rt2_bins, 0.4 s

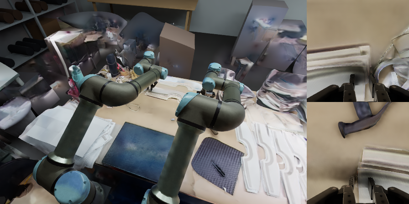R 826 -248 25, 0 1 -100, -10 99 1, 28. L 851 196 28, 0 0 -100, 19 98 0, 28. Camera -68 -112 866, 66 20 -72, 29 -96 0

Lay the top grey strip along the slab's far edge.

0 128 128 126 126 128 130 174 127 129 125 128 128 128 174
